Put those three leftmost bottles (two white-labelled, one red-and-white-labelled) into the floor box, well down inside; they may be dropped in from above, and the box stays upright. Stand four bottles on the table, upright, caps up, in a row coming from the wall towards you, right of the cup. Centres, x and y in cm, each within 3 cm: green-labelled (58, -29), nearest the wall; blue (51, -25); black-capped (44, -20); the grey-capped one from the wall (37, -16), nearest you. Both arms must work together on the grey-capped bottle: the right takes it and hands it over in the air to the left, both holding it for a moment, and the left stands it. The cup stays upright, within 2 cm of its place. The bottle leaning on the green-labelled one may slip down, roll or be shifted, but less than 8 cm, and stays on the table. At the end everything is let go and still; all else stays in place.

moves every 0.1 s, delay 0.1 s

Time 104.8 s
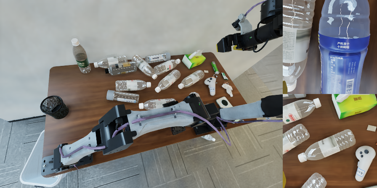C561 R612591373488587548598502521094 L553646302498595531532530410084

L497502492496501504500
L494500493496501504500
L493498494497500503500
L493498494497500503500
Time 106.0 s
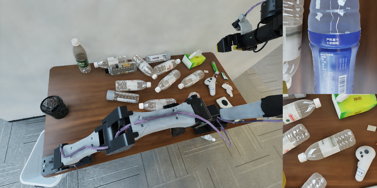C561 R612591373488587548598502521094 L553647300496596527529527408084

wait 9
L499506502500499501500
L498513503499499503500
L495525504498499506500
L491538506497498510500
L490542505497498511500
L489540507497498511500
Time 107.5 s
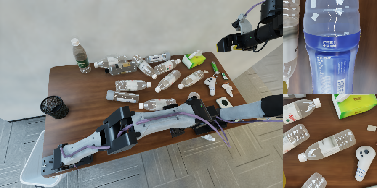C561 R612591373488587548598502521094 L552651300493596526528527408085

L489532508497498509500
L490527508497498507500
L491525507498498506500
L493525506498498506500
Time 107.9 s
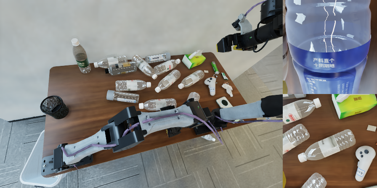C561 R612591373488587548598502521094 L551659301486596524528527408085

L492524505498498506500
L491524505498498506500
L491520505498499505500
L492517505498499504500
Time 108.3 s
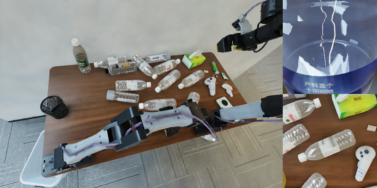C561 R612591373488587548598502521094 L550663302483596523528527408085

L492516503498499504494
L491516502498499505494
L490516501498499505490
L490516501498499505493
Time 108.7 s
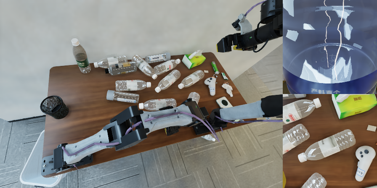C561 R612591373488587548598502521094 L551663303484596523529527408078

L490515501498499505500
L490514501498499505500
L492513501498499505500
L494509500499500504500
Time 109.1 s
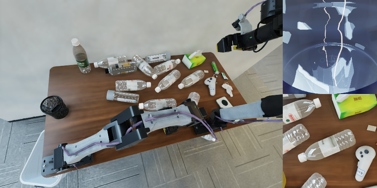C561 R612591373488587548598502521094 L549665303482596522529527408073

L496504499499500502494
L498498499500500501494
L499497499500500500488
L499496499500500500488
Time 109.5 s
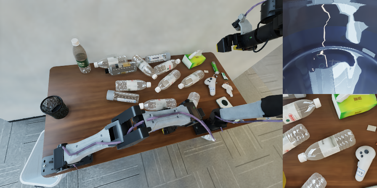C561 R612591373488587548598502521094 L548668303479596521528527408068

L499496499500500500488
L499496499500500500488
L499496499500500500494
L499496499500500500494
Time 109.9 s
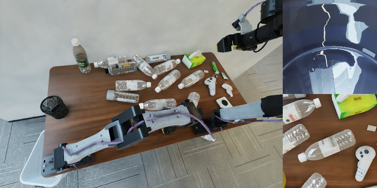C561 R612591373488587548598502521094 L548668303479596521528527408067

L496493500500501500494
L494489502500501500504
L490480506502499499500
L489471511505498497500
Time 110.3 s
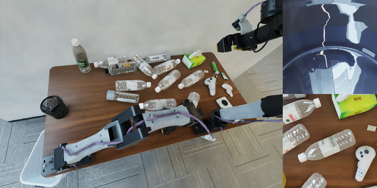C561 R612591373488587548598502521094 L547668303478595521528527408067

L485461513507496494500
L484453514510495492500
L485451515511494491500
L487453515512493490500
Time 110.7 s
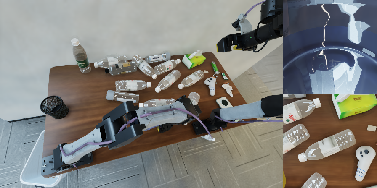C561 R612591373488587548598502521094 L539660304476595522529528409067

L491463514511494491500
L492471513510494492500
L499481512508495493500
L503487511507496494500
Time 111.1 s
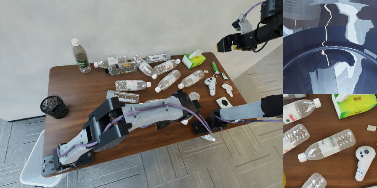C561 R612591373488587548598502521094 L534650305480594526534532412067

L506490510506497494500
L506491509506498494500
L506491509506498494500
L506490509506498494500
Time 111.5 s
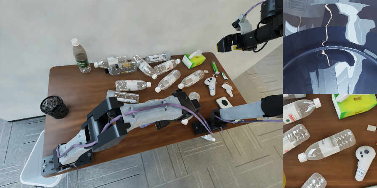C561 R612591373488587548598502521094 L534650306480594527536533412067

L506489508505498495500
L505491506504499496500
L503496503
L503498502
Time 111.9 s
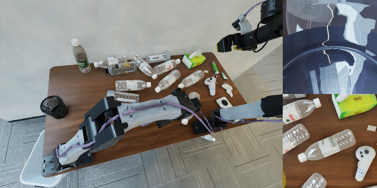C561 R612591373488587548598502521094 L535647308483594531538535415067

hold
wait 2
L500497505503499498500
L500494511507498496500
L500489521513497492500
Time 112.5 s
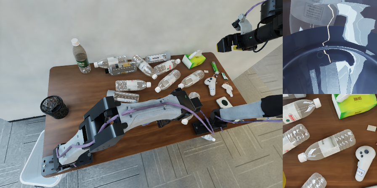C561 R612591373488587548598502521094 L535647309485593533539536415067

L499486529517496489500
L492483534520494488500
L486481536522493487500
L480481535522492487500
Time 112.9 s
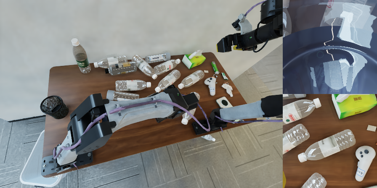C561 R612591373488587548598502521094 L532642316491588546546544423067

L478480534522492487500
L478481534522492486500
L478482532522492486500
L476484530521493486500
